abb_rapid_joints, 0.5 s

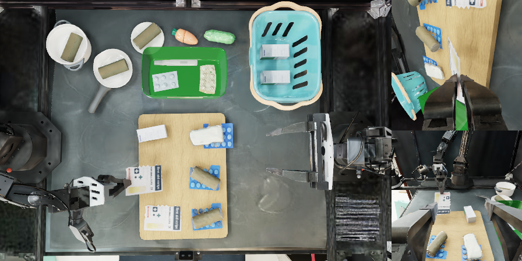R joints 2 -56 70 1 -14 -1, -7 -173 292, -3 100 0, 100 3 1, 63. L joints -33 -21 58 61 28 8, -91 153 126, 2 -71 -70, -1 70 -71, 1. Camera 16 -9 868, 4 -2 -100, 0 -100 2
T_ROB_R: MoveAbsJ [1.9,-55.8,69.7,1.1,-13.8,-0.9], vmax, fine, tool0;
T_ROB_R: g_MoveTo 62.8;
T_ROB_L: MoveAbsJ [-33.0,-21.3,58.2,61.0,28.3,8.3], vmax, fine, tool0;
T_ROB_L: g_MoveTo 1.2;

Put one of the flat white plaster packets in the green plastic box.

T_ROB_L: MoveAbsJ [-15.9,-24.8,52.8,32.7,24.0,48.7], vmax, fine, tool0;
T_ROB_L: g_MoveTo 0.0;
